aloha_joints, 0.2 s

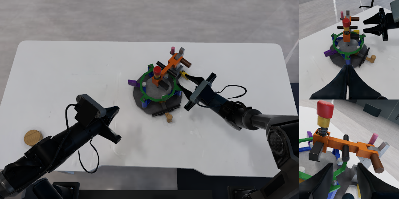R joints 12 107 -37 -38 -55 -3, 387 -104 127, 68 69 -25, 73 -62 30, 34. L joints -43 53 -34 16 17 -18, 231 116 237, 67 -52 -53, -61 -79 0, 0. Camera 2 1 852, 40 2 -92, 2 -100 -1
[-0.758, 0.927, -0.586, 0.288, 0.292, -0.315, 0.00, 0.218, 1.868, -0.641, -0.670, -0.956, -0.059, 0.34]

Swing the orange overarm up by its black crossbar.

[-0.758, 0.927, -0.586, 0.285, 0.292, -0.312, 0.00, 0.224, 1.880, -0.665, -0.679, -0.941, -0.040, 0.35]
